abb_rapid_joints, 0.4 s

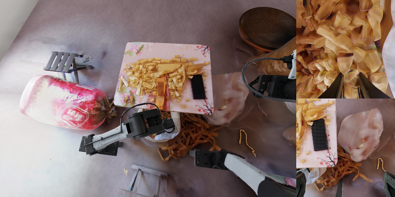R joints -14 76 99 -85 -6 -11, 271 -356 323, 49 -1 -87, -1 -100 1, 98. L joints -66 154 69 -1 -9 -4, 169 -7 -235, 18 0 -98, -87 -47 -15, 21. Camera 55 5 731, 32 9 -94, 11 -99 -5
T_ROB_R: MoveAbsJ [-13.6,76.0,99.3,-84.5,-6.0,-11.4], vmax, fine, tool0;
T_ROB_R: g_MoveTo 98.2;
T_ROB_L: MoveAbsJ [-66.2,153.8,69.3,-1.3,-9.3,-3.8], vmax, fine, tool0;
T_ROB_L: g_MoveTo 20.6;

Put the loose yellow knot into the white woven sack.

T_ROB_L: MoveAbsJ [-66.2,153.9,69.3,-1.3,-9.3,-3.8], vmax, fine, tool0;
T_ROB_L: g_MoveTo 37.2;
